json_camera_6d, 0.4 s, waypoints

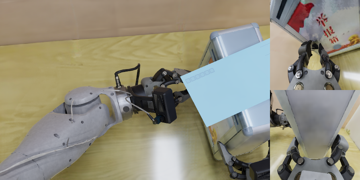R 236 93 900, -26 -91 31, 97 -24 9, 116. L 130 -14 931, 96 -26 10, 21 91 37, 21. Camera 1023, 0 -32 -95
{"right": {"position": [0.236, 0.093, 0.900], "rotation": [0.004, -0.322, -0.947, 0.966, -0.244, 0.087], "gripper": 0.116}, "left": {"position": [0.130, -0.014, 0.931], "rotation": [0.185, 0.332, -0.925, 0.211, 0.906, 0.367], "gripper": 0.021}}

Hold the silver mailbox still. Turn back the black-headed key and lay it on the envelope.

{"right": {"position": [0.236, 0.093, 0.900], "rotation": [0.004, -0.322, -0.947, 0.966, -0.245, 0.087], "gripper": 0.103}, "left": {"position": [0.130, -0.014, 0.932], "rotation": [-0.027, -0.418, -0.908, 0.285, 0.867, -0.408], "gripper": 0.000}}
